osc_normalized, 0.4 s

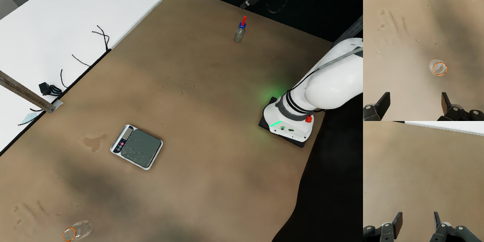R 398 -810 267, 51 23 -83, 33 -94 -6, 54. L 478 374 250, 9 -7 -99, -45 -89 2, 81. Camera 230 -8 762, 20 -32 -93, -85 -52 0

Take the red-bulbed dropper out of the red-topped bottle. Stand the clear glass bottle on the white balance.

[-0.281, -0.445, -0.291, 0.060, -0.263, 0.138, -0.20, -0.118, -0.186, -0.369, -0.017, -0.081, -0.131, -0.80]
